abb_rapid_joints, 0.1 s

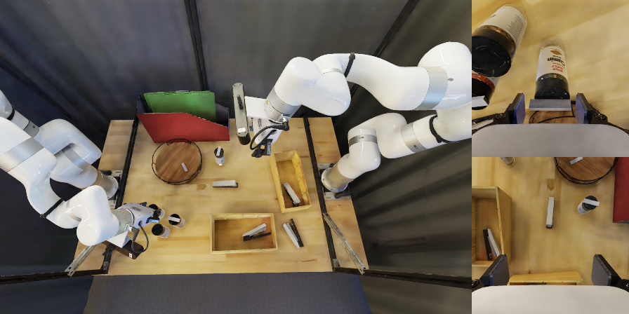R joints 169 26 -174 59 6 69 -8, 10 -130 389, -3 28 -96, 100 4 -2, 89. L joints -45 -19 0 24 30 55 51, -132 275 124, 38 -19 -91, 43 90 0, 61. Camera -328 -60 1002, 43 -1 -90, -4 -100 0
T_ROB_R: MoveAbsJ [168.9,26.5,-173.6,59.3,6.1,69.2,-7.6], vmax, fine, tool0;
T_ROB_R: g_MoveTo 88.8;
T_ROB_L: MoveAbsJ [-44.7,-19.0,-0.1,24.4,29.8,54.8,51.4], vmax, fine, tool0;
T_ROB_L: g_MoveTo 61.4;

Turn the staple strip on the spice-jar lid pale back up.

T_ROB_L: MoveAbsJ [-44.9,-17.0,-2.2,25.4,31.5,56.2,48.7], vmax, fine, tool0;
T_ROB_L: g_MoveTo 56.3;
